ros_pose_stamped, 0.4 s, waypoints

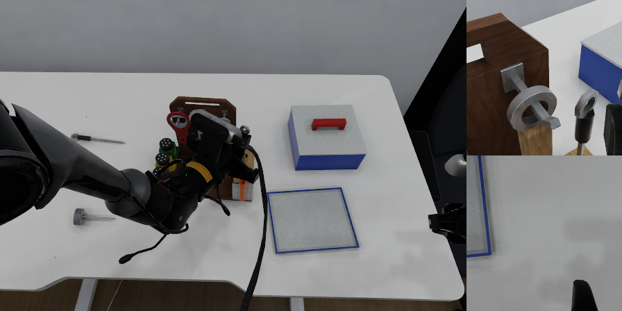R 206 -353 157, 33 0 -94, -1 -100 0, 36. L 372 -19 151, 80 -51 -32, -54 -84 0, 10. Camera 9 -10 634, 56 1 -83, 2 -100 0
right_pose: {position: {x: 0.2058, y: -0.3526, z: 0.1575}, orientation: {x: 0.985, y: -0.006, z: 0.170, w: 0.000}}
right_gripper: {position: 0.0359}
left_pose: {position: {x: 0.3721, y: -0.0190, z: 0.1512}, orientation: {x: 0.779, y: -0.228, z: 0.561, w: 0.162}}
left_gripper: {position: 0.0099}

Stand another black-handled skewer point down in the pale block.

right_pose: {position: {x: 0.2057, y: -0.3526, z: 0.1574}, orientation: {x: 0.986, y: -0.006, z: 0.169, w: 0.000}}
right_gripper: {position: 0.0370}
left_pose: {position: {x: 0.3714, y: -0.0196, z: 0.1405}, orientation: {x: 0.779, y: -0.232, z: 0.558, w: 0.166}}
left_gripper: {position: 0.0000}
